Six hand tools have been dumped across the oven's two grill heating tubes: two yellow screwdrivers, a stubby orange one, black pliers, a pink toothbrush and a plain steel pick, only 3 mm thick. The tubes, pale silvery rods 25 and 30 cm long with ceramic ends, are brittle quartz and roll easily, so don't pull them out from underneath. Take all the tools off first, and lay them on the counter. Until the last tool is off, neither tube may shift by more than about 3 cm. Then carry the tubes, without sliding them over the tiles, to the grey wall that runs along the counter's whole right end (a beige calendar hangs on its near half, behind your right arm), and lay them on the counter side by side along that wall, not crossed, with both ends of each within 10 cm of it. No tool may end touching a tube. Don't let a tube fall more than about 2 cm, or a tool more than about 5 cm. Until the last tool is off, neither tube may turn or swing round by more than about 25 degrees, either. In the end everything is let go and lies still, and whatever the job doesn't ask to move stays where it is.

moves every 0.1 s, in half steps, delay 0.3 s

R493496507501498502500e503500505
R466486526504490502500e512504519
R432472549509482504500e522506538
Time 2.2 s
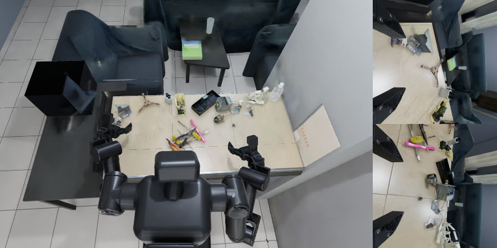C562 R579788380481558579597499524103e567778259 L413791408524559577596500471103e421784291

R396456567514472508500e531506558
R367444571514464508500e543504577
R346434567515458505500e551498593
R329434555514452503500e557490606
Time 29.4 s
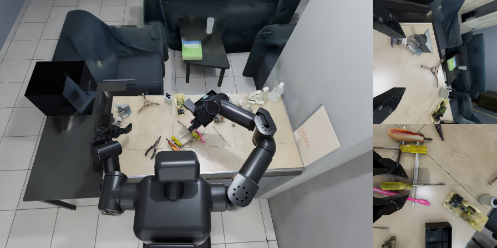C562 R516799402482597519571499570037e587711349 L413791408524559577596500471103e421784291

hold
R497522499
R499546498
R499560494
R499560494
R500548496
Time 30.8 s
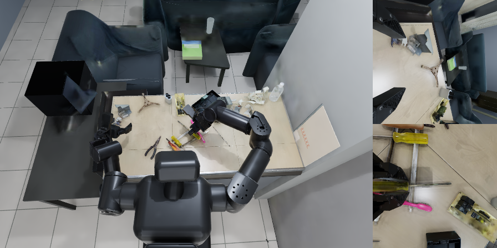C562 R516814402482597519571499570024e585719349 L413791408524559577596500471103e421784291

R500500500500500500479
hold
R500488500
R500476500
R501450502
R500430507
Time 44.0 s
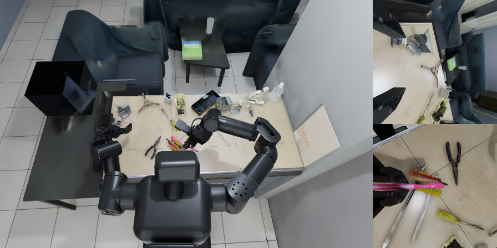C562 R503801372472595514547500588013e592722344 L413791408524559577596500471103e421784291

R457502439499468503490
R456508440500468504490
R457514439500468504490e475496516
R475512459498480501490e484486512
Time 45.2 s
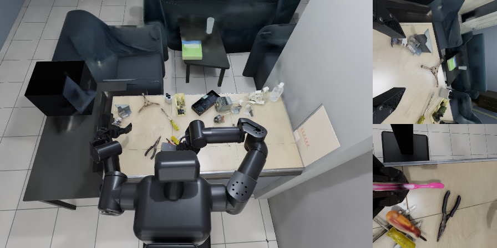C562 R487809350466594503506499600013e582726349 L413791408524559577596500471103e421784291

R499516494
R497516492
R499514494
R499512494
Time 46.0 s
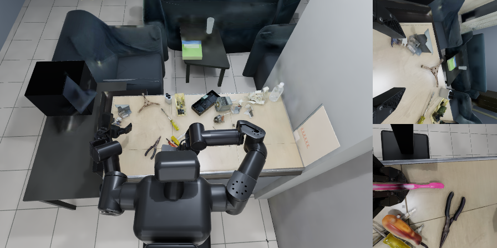C562 R487814350466594503506499600013e582729348 L413791408524559577596500471103e421784291

R500504496
R500504496
R500502496
hold
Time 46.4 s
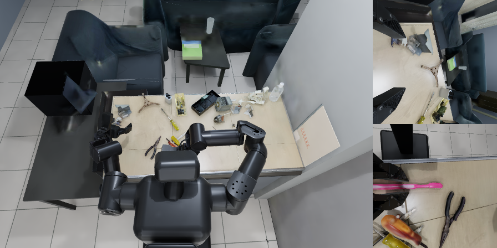C562 R487815350466594503506499600024e582730348 L413791408524559577596500471103e421784291

hold
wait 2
R500472500
R500446500
R500434514503516498515
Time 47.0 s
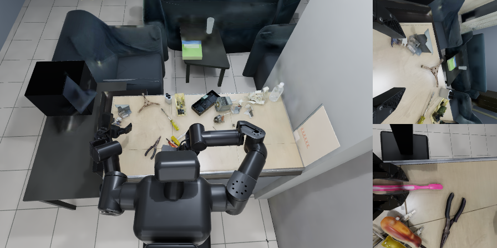C562 R487815349465594502506500600024e582730348 L413791408524559577596500471103e421784291

R501438516502534496515
R503452531500538496511
R507462545500538496500
R513480555501540494500
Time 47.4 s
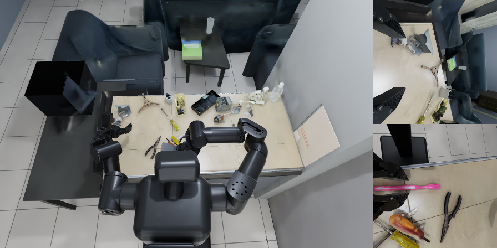C562 R487806348467594504514501599031e582726349 L413791408524559577596500471103e421784291

R517494558501540494500
R518502552500536496500
R516502544498530497500
R513502536498526497500
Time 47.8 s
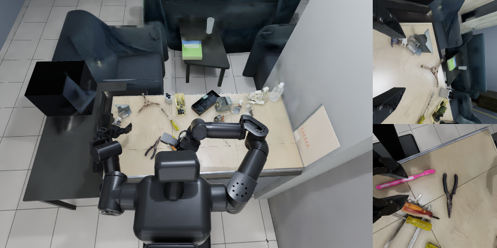C562 R489800356473595512542501591038e582722350 L413791408524559577596500471103e421784291

R508500524501514497500
R504500518501510497500
R504498518499512498500
R504498518500512500500
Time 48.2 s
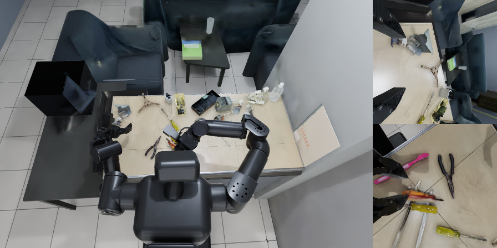C562 R492800364478596515559501581038e583722350 L413791408524559577596500471103e421784291

R503500517502510499500
R504500514501510497500
R503500512499508498500
R501500513500508500500
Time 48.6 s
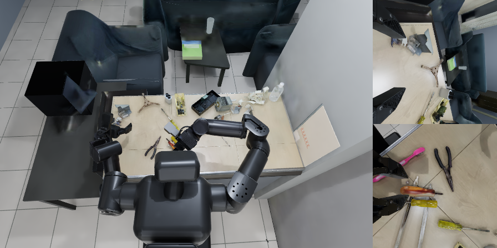C562 R493800367480596517565500576038e583721350 L413791408524559577596500471103e421784291

R502498515500508500500
R503498508
R502500503
hold
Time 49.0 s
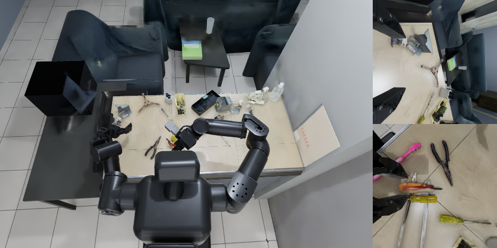C562 R493801369482597518570500571038e583722350 L413791408524559577596500471103e421784291

hold
R500524500502502499500
R501552497502504499500
R501558490
R499548491
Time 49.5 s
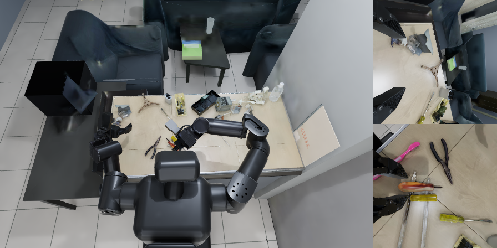C562 R494801370482597518571500570038e583722350 L413791408524559577596500471103e421784291

R496526498498500501496
R498512497
R497502499498500501492
R497502499500500500493
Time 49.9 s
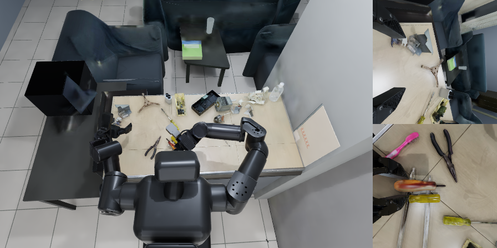C562 R494810370483597519572499569038e583727349 L413791408524559577596500471103e421784291

R497500499500500500466
R497500499500500500468
R499500498500500500470
R499500498500500500470
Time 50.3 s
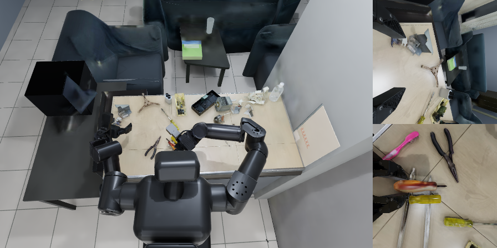C562 R494811370483597519572500569031e583727349 L413791408524559577596500471103e421784291

R499500498500500500470
R499488498
R500474500
R499448506
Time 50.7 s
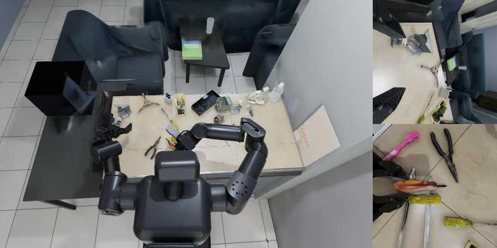C562 R494811370483597519572499569030e582727349 L413791408524559577596500471103e421784291

R501428509
R499448510
R502478511
R502496503
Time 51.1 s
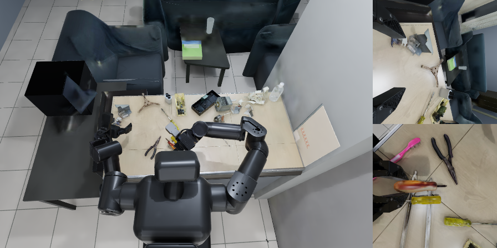C562 R493803368483597517572501569030e583725349 L413791408524559577596500471103e421784291

R502498503
R502496503
R502496503
R502498503
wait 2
R488500526501500502490
R472500550505500504490
R464498563506500506490
R464500560503500505490
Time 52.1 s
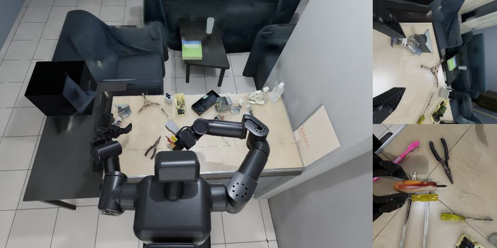C562 R493801371482597518572500569030e582722350 L413791408524559577596500471103e421784291

R465500564505502504490
R464500563506500506490
R464500560506500506490
R465500562505500504490
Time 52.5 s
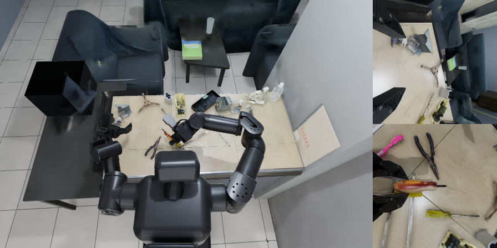C562 R487801382480595522572500569030e577721353 L413791408524559577596500471103e421784291

R463502561505500504490
R465506562505500504490
R479504534
R484518524502502503490
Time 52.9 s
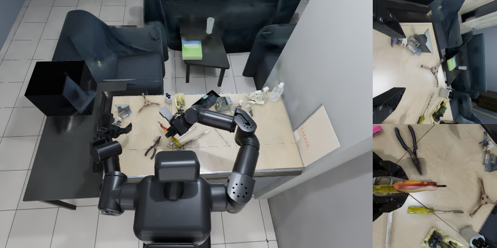C562 R479801396476594526572499569030e569721355 L413791408524559577596500471103e421784291

R483530522
R486538518501500502490
R491524508
R497522499
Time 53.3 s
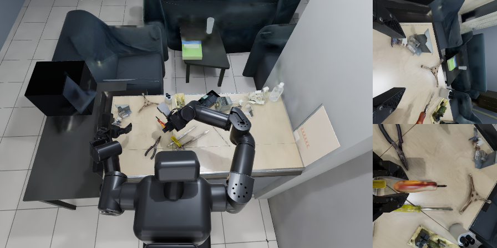C562 R476803403474592528572499569030e564721356 L413791408524559577596500471103e421784291

R496524498
R497526495
R497522495
R496518498
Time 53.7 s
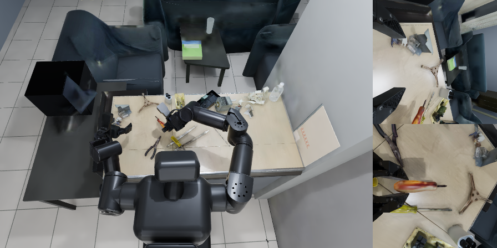C562 R475808405474592529572499569030e562724356 L413791408524559577596500471103e421784291

R496518498
R496516498
R498516497
R498514497
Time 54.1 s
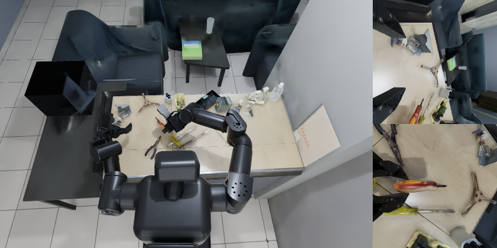C562 R475811405474592529572499569030e561725356 L413791408524559577596500471103e421784291

R497512495498500501514
R498508497498500501513
R496506498498500501512
R498506497500500500505
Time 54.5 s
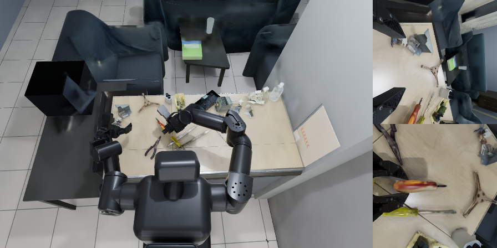C562 R475813405474592529572499569030e561726356 L413791408524559577596500471103e421784291

R498504497
R498504497
R499504498
hold
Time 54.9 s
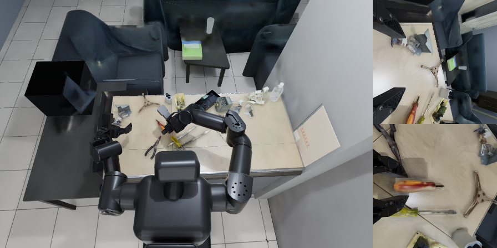C562 R475813405473592529572499569042e561726356 L413791408524559577596500471103e421784291

hold
hold
hold
R500476500
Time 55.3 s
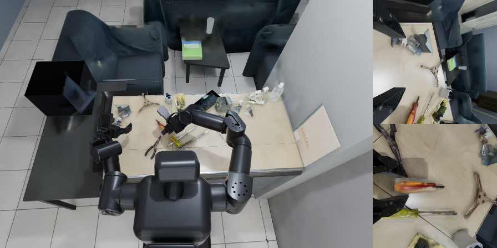C562 R475814405473592529572499569042e561726356 L413791408524559577596500471103e421784291

R500450500
R506432499499500498496
R513430494498498497500
R526452477497498495500
R536472463496498493500
R543492452494498494500
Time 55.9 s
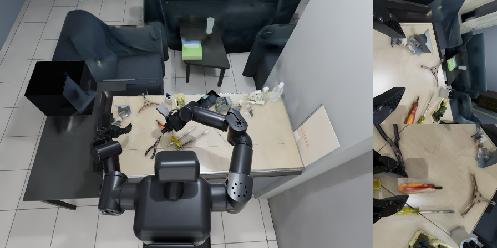C562 R475806403475593527572500569041e562723356 L413791408524559577596500471103e421784291

R539496457495498496500
R528498469
R523502472497500495500
R521502473495500496500
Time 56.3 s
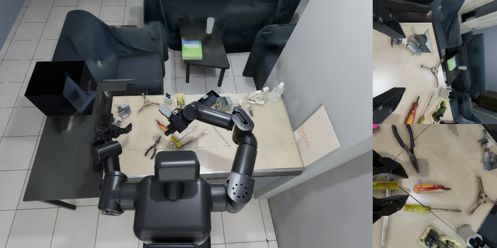C562 R483801394478595523571500570039e568720356 L413791408524559577596500471103e421784291

R521502477
R520500483498500497500
R516500483
R510500486
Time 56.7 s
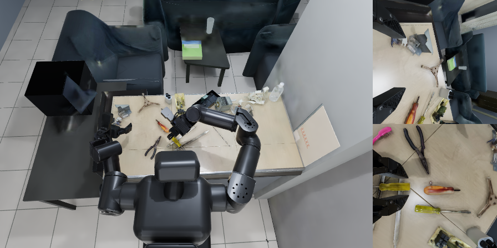C562 R487801389480596520571500570039e572720355 L413791408524559577596500471103e421784291

R511500491499500498500
R510500489
R511500491
R511500491499498498500
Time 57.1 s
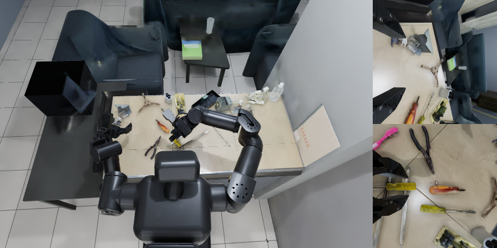C562 R489801386481596519571500570039e574720354 L413791408524559577596500471103e421784291

R507500493
R504500495
R503498498
R504498500
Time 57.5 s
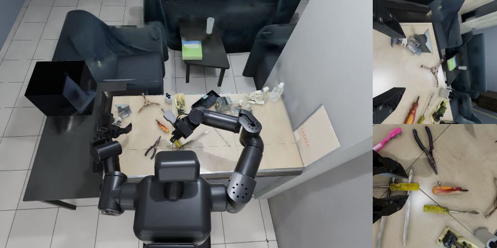C562 R490802385482597519571500571039e575720353 L413791408524559577596500471103e421784291

R504498500
hold
hold
hold
hold
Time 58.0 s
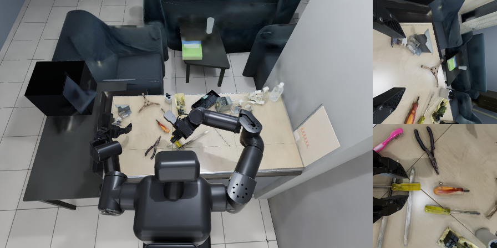C562 R490802385482597518570500571039e576720353 L413791408524559577596500471103e421784291

R500518500
R500536500
R499548494
R496548493
R497538495
R497530495
R496516498498498501487
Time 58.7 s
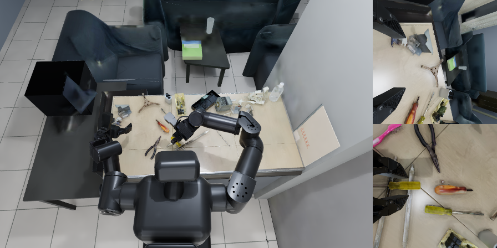C562 R491808385482597519570499571039e575723353 L413791408524559577596500471103e421784291

R495510496498498501487
R497504499500500500485
R496504498500500500491
R496504498500500500474
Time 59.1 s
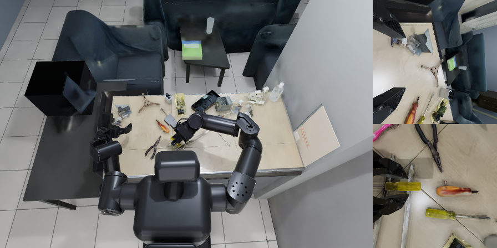C562 R491812385482597518570499572033e575725353 L413791408524559577596500471103e421784291

R498504497498500501477
R499504498498500501478
R499504498500500500478
R501504497
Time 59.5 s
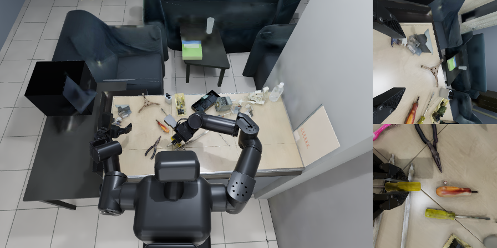C562 R491812385482597518570499572022e575725353 L413791408524559577596500471103e421784291

R501490497
R501476497
R501442502
R501414509
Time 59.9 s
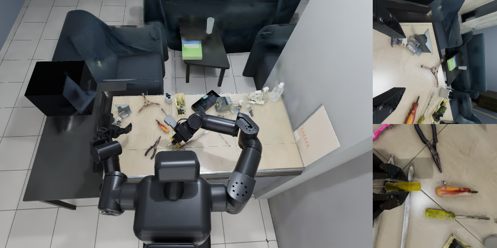C562 R490812384482597518570499572022e575725353 L413791408524559577596500471103e421784291

R498438513
R500474512
R502494503
R502494503
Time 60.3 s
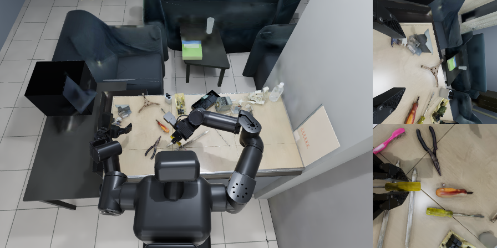C562 R490803383482597517570500572022e575721353 L413791408524559577596500471103e421784291

R502494503
R502494503
R499496503
hold
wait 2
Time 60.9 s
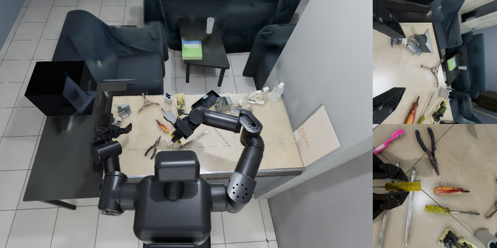C562 R491801384482597518570499572022e577720353 L413791408524559577596500471103e421784291

R522500501498516501490
R545500500497534499490
R561506500497540499490
R558508495496538500490
R559508496496540500490
R559508496496540500490
R558506495496540500490
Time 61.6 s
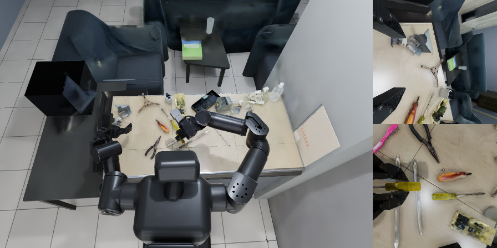C562 R499800385486597521584500554022e584720350 L413791408524559577596500471103e421784291

R556504496497540499490
R554504497497540499490
R555506494496538500490
R556506496496538500490
